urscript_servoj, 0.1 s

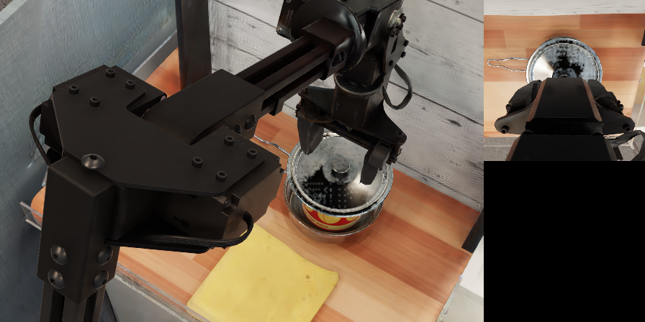R joints 1 25 0 -1 68 0, 353 13 97, -4 -1 -100, 5 -100 1, 49. Camera 2 -137 628, 45 33 -83, 59 -80 0
servoj([0.0221, 0.4395, -0.0073, -0.0089, 1.1899, -0.0029])
rq_move(3)

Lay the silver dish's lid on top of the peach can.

servoj([0.0173, 0.2925, 0.0379, -0.0017, 1.2471, -0.0130])
rq_move(0)
